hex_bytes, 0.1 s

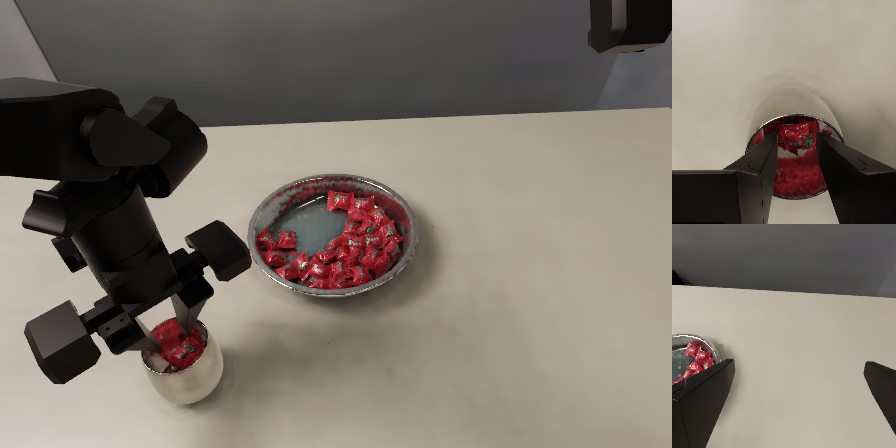R 262 155 381, -8 63 77, 99 1 10, 86. L -177 390 240, 0 100 0, 75 0 67, 26. Camera 464, -2 70 71, 100 3 0

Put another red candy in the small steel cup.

8008008008008008000008017FB7C2800800800B17
